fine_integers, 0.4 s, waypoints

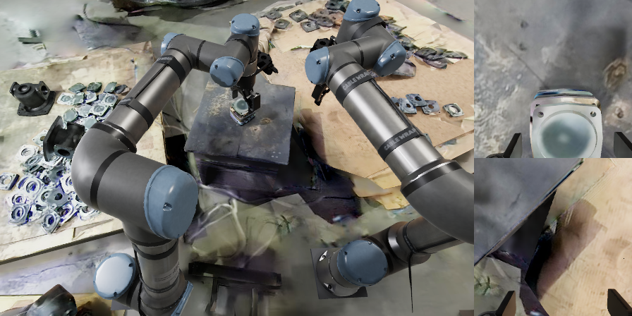R 513 -319 307, 0 0 -100, 57 -82 0, 87. L 534 -39 261, 0 0 -100, -82 -57 0, 87. Camera -102 12 1011, 49 -2 -87, -5 -100 0
51329,-31852,30683,-29928,-9430,21,8737,53417,-3871,26093,-27809,14584,81,8731

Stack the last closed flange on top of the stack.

51318,-31851,30679,-29938,-9435,30,8756,53518,-3684,29001,-27803,14584,29,8760
